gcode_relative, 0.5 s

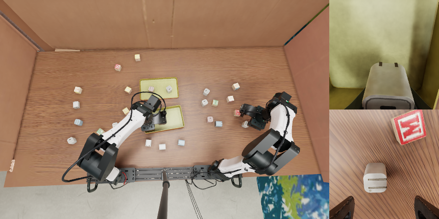R 247 -469 79, 3 -1 -100, 86 -51 3, 60. L 260 78 49, 3 -1 -100, -99 -13 -3, 29. Camera 65 1 932, 29 -1 -96, -4 -100 0

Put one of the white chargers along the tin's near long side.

T1 G91 G1 X0.5 Y-0.4 Z-30.9 A0.2 B0.3 C0.1 S59.3
T2 G91 G1 X-13.9 Y2.8 Z-12.2 A0.0 B0.3 C0.1 S26.0
